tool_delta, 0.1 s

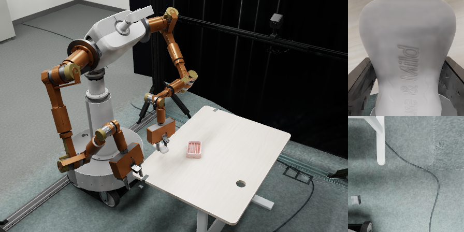R -176 1129 1141, 25 95 -17, -55 0 -83, 84. L -66 1212 1478, 0 100 0, -76 0 -65, 41. Camera 1294, 0 56 83, 100 0 0

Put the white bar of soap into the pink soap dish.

R501498498500500500499 L501499500500500501489
